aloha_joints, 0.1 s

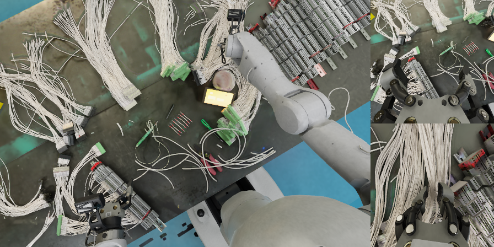R joints -26 -87 100 -15 -90 31 34, 630 -378 39, 42 -40 -82, -59 -80 9, 22. L joints 108 -80 -124 -134 50 -31 -61, 359 344 254, 79 -22 -56, -28 -96 -2, 121. Camera 345 65 921, 8 -5 -100, -53 -85 0
[1.879, -1.398, -2.156, -2.336, 0.879, -0.545, -1.073, 1.00, -0.454, -1.515, 1.737, -0.264, -1.573, 0.549, 0.589, 0.18]

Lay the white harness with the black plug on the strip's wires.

[1.879, -1.398, -2.156, -2.336, 0.879, -0.545, -1.073, 1.00, -0.467, -1.521, 1.753, -0.284, -1.596, 0.539, 0.593, 0.00]
